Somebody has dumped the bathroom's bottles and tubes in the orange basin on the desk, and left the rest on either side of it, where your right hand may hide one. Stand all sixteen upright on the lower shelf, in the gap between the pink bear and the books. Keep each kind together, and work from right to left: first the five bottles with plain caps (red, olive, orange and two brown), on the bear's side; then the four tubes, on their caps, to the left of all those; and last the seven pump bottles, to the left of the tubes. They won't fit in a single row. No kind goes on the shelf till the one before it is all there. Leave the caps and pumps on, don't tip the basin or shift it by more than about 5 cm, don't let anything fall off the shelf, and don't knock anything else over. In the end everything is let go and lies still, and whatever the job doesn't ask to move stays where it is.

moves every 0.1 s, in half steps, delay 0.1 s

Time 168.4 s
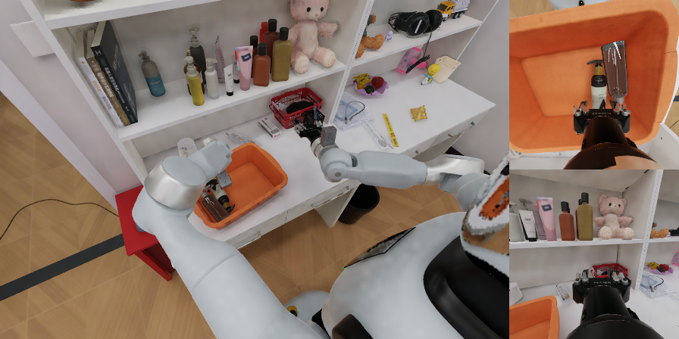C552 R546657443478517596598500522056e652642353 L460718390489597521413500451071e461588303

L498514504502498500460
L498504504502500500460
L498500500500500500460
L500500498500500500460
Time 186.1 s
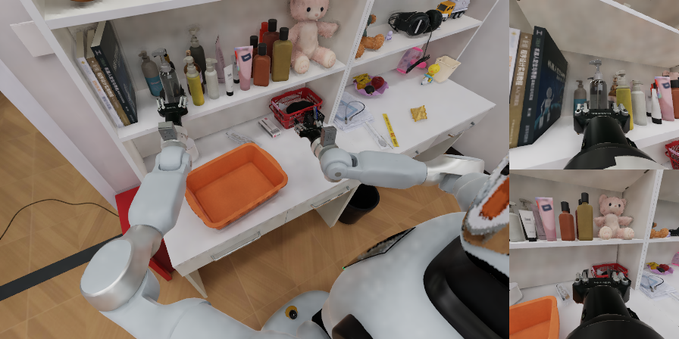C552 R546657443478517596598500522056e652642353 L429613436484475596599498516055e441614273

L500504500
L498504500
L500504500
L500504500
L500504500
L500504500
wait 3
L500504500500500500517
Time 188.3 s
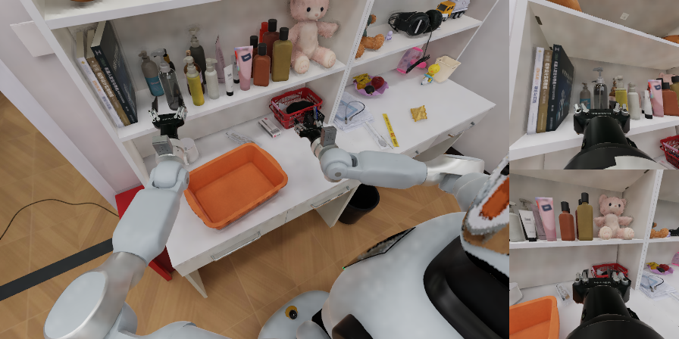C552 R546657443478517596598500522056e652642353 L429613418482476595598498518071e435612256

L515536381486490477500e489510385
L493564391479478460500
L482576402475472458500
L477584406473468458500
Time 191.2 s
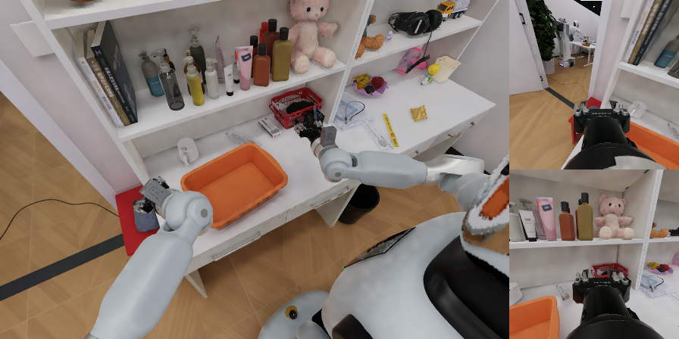C552 R546657443478517596598500522056e652642353 L409655354431549553550481584071e433612227

done
